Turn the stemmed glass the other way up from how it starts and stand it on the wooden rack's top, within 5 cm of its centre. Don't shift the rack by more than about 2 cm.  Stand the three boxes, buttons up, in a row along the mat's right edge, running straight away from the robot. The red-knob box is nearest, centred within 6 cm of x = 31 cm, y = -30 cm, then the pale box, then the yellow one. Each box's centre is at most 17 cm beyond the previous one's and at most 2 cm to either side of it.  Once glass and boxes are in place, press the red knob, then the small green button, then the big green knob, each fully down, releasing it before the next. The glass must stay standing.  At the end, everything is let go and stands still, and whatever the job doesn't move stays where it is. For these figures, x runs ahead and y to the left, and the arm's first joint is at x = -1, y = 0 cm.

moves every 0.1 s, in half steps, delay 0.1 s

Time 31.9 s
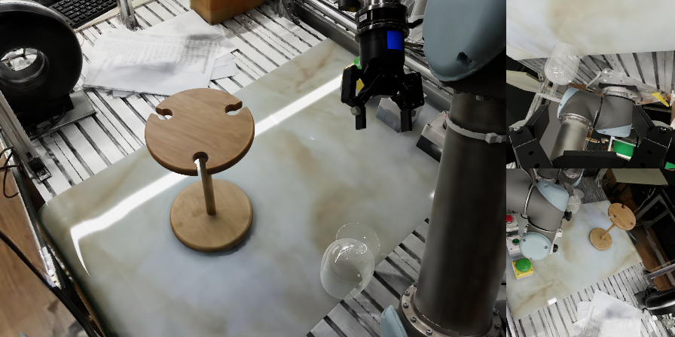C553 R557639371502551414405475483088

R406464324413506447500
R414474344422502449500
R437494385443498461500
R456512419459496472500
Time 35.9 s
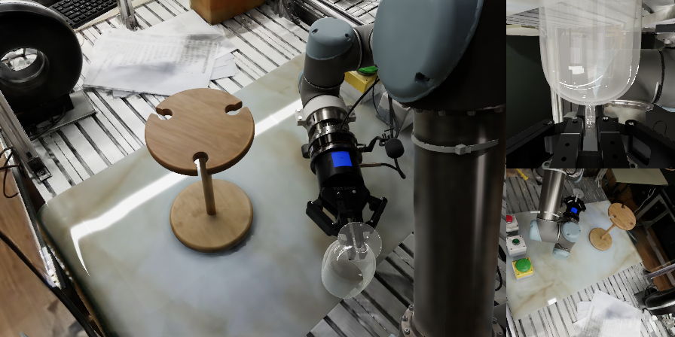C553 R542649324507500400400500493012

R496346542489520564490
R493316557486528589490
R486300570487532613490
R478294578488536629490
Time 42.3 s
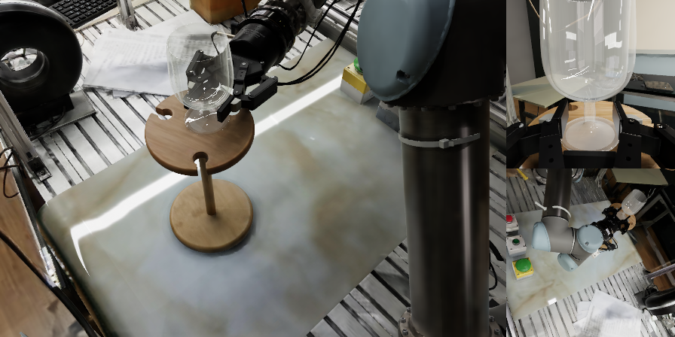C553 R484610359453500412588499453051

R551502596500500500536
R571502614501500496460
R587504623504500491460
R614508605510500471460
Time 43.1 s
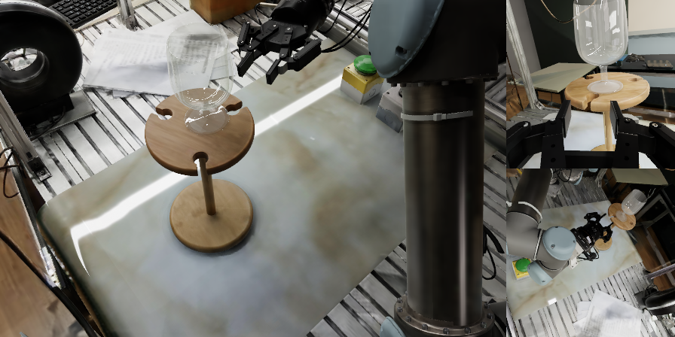C553 R504611380453512412587487452046

R725528549537538384460
R729538548538552380462
R731546550540564377475
R729558550540578379491
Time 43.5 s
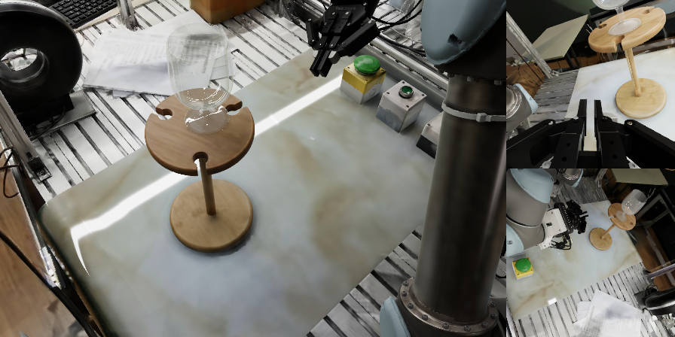C553 R531615386456546423567459438008

R727568548541586383495
R721582550540596389500
R717590548541602395500
R712598547545610403500
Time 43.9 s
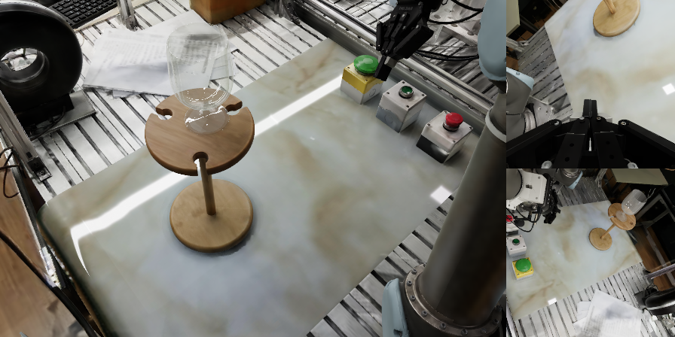C553 R554622391464574443525449418001

R708602546547614411500
R701602544550618418500
R695600541552618426500
R662604533545602442500
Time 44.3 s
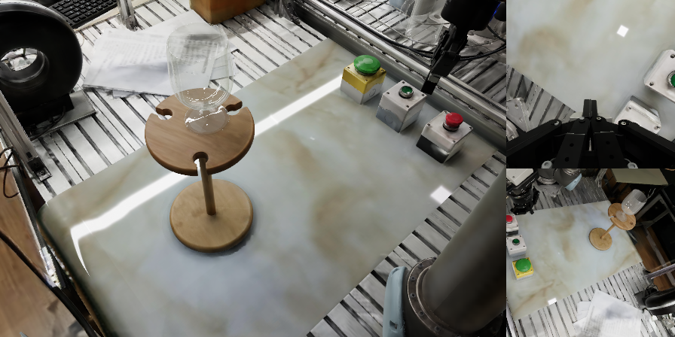C553 R583636397482595476461470413001

R632608527540584455500
R590598518529558471500
R557588510519536482500
R531562504511520492500
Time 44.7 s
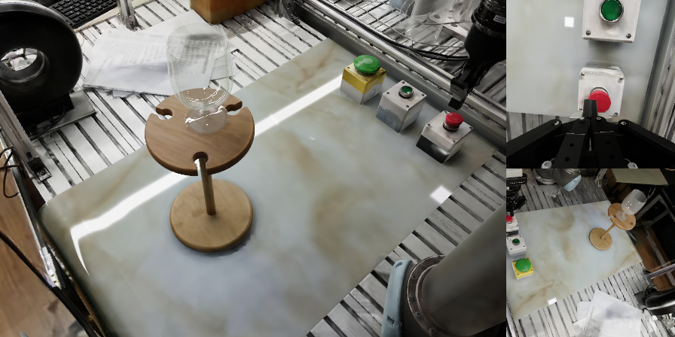C553 R599648401497600496428495431001

R516538501505510495500
R508520500504506497500
R504510501
R502504500
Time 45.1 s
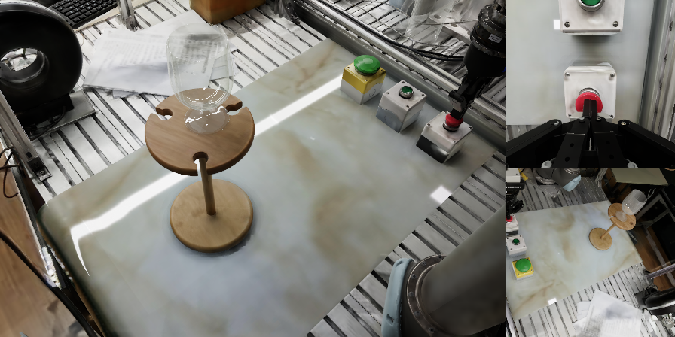C553 R602654401500600499424499435001

hold
hold
hold
hold
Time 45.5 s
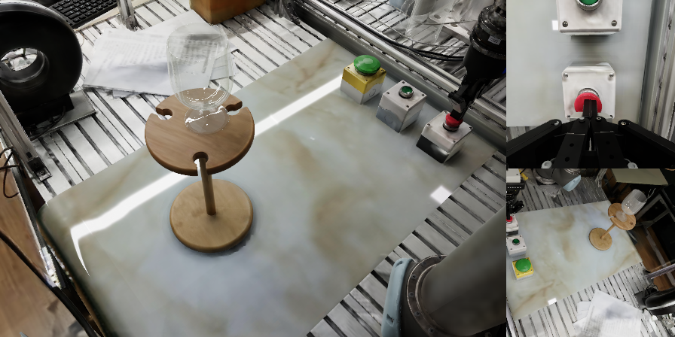C553 R602655401500600500423500436001

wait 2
R500502500
hold
R500504500
R500506500
R500506500
R500508500
R500508500
R500508500
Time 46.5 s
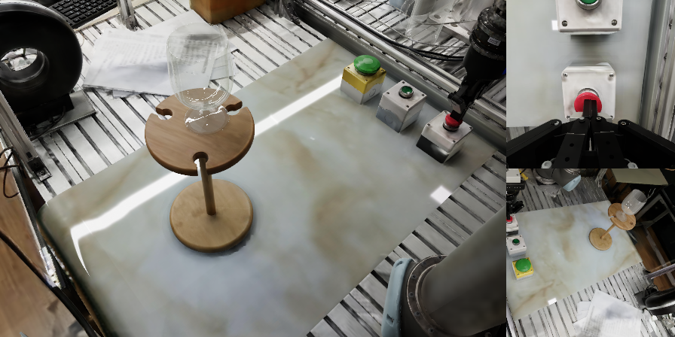C553 R603655401500600500423500436001

R500508500
R500508500
R500508500
R500500500
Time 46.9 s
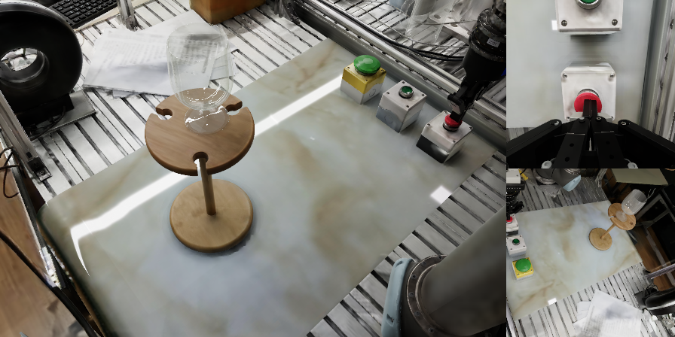C553 R603656401500600500423500436001

hold
R500498500
R500496498
R500494498
R500494498
R500496500
R500496502
hold
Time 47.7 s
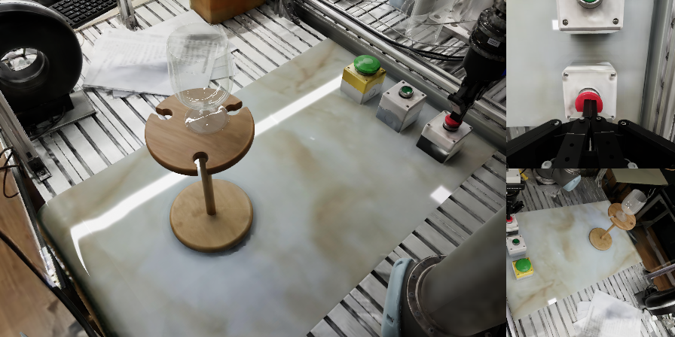C553 R602655401500600500423500436001

hold
R500486502
R498472502
R487464515
R474458530
R446468564
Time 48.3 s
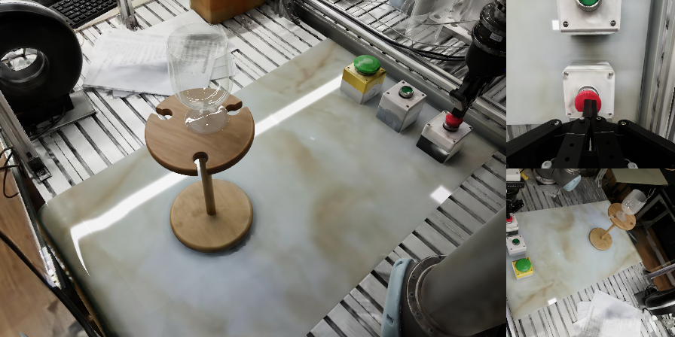C553 R602652402500600500423500436001

R423480592
R407490612
R399498621
R412516604
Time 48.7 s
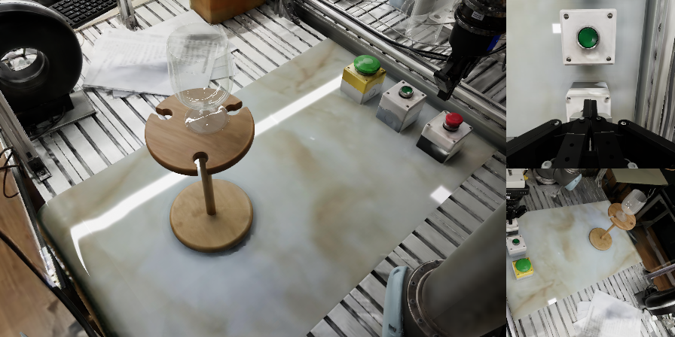C553 R595649411500600500423500436001

R428532585
R451542557
R471548535
R484538520
